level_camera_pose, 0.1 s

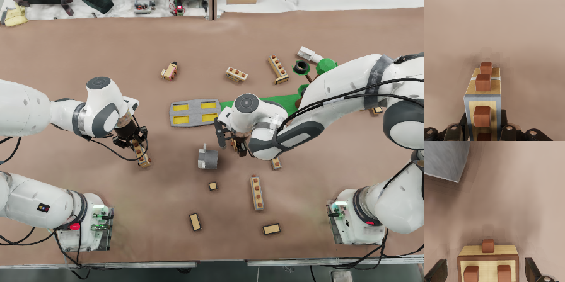R 99 1012 365, 0 100 -1, -21 1 98, 86. L -313 971 336, 10 96 -25, 92 0 40, 31. Camera 1032, -1 94 35, 100 1 0
R525753341500600499479501598086 L422743334510596475592500540031

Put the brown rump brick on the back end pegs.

R524754342500600500479500598082 L422743334510596475592500540000
